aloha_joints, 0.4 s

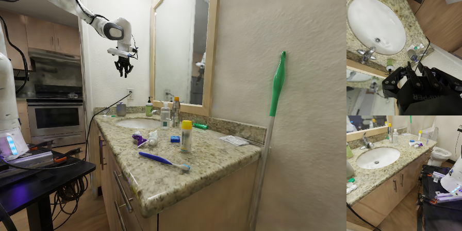R joints -13 -3 0 -110 24 116 -37, 592 -63 337, 26 31 -91, -26 93 24, 31. Camera -183 -800 200, 91 38 -15, 39 -92 3
[-0.233, -0.056, -0.008, -1.923, 0.415, 2.028, -0.651, 0.36]

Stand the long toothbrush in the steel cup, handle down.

[-0.310, 0.079, -0.124, -1.807, 0.399, 1.953, -0.535, 0.37]
